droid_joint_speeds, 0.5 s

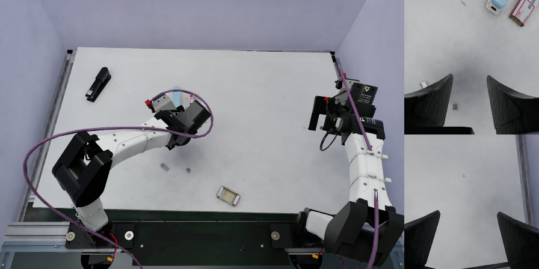R joints -16 68 58 -37 -4 -4, 301 -386 178, 67 -13 -73, -19 -98 0, 94. L joints -47 100 71 -41 -36 -76, 316 83 88, 63 21 -75, 52 -83 20, 55. Camera -175 12 948, 49 -1 -87, 0 -100 1

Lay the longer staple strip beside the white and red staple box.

[0.00, 0.00, 0.00, 0.00, 0.00, 0.00, 0.00, -0.16, -0.11, -0.16, -0.31, -0.02, -0.56, 0.42]
